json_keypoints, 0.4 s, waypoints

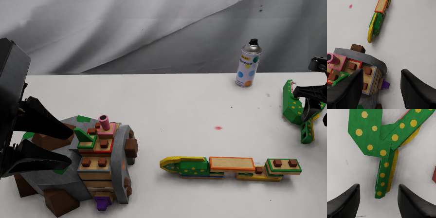R 407 -372 74, 9 8 -99, -20 -97 -10, 43. L 215 142 233, 23 -60 -77, -97 -23 -11, 43. Camera 27 -15 471, 73 4 -68, 0 -100 -5
{"right": {"points": [396.2, -381.5, 193.1, 413.5, -341.0, 77.0, 400.7, -402.8, 70.9]}, "left": {"points": [187.7, 213.4, 325.6, 184.4, 134.7, 229.7, 245.5, 149.2, 236.5]}}

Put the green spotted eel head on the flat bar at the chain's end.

{"right": {"points": [404.3, -397.5, 185.2, 427.2, -356.5, 70.1, 405.1, -416.4, 62.4]}, "left": {"points": [187.7, 213.4, 325.7, 184.1, 134.8, 229.7, 245.7, 149.3, 236.6]}}
